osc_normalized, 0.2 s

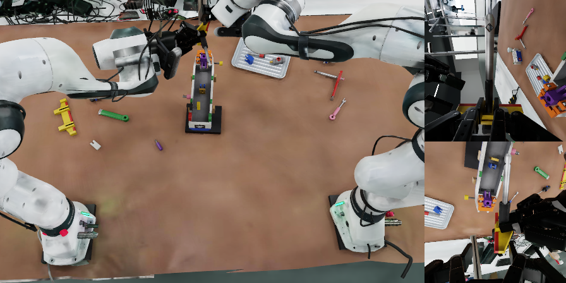R 513 -23 457, 41 32 -85, -19 95 26, 61. L 503 20 403, 45 -85 -28, -8 27 -96, 20. Camera -271 20 1221, 43 -2 -90, -4 -100 0

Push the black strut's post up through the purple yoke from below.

[0.001, 0.002, 0.001, -0.007, 0.005, 0.002, -0.39, 0.001, 0.001, -0.003, 0.000, 0.000, 0.000, 0.99]
